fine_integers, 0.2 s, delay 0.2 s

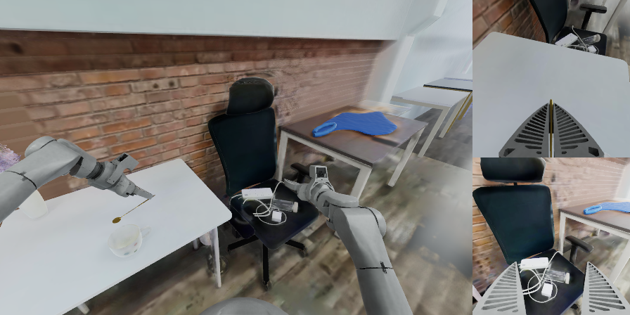R 534 -236 131, 91 0 -42, 0 -100 0, 119. L 473 402 99, 46 -31 -83, -58 -82 -1, 5. Base. Camera -121 27 637, 86 2 -51, 2 -100 0
53435,-23564,13063,26507,-91,16858,11931,47340,40154,9937,27209,-8662,8257,452,0,0,0

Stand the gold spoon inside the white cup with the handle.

53435,-23563,13061,26522,-87,16855,11919,46677,39885,12226,26959,-8538,8772,0,-2,-2,3
